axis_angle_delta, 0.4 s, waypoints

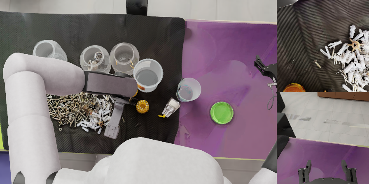R 474 -316 217, 80 23 -56, 27 -96 0, 70. L 278 137 8, 0 0 -100, 11 99 0, 10. Camera 108 55 1270, 17 3 -99, 18 -98 0

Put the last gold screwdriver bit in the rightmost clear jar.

left position: 0.1 0.0 -0.2; rotation: 0.24 -0.96 0.15 0.2; gripper: 0.0
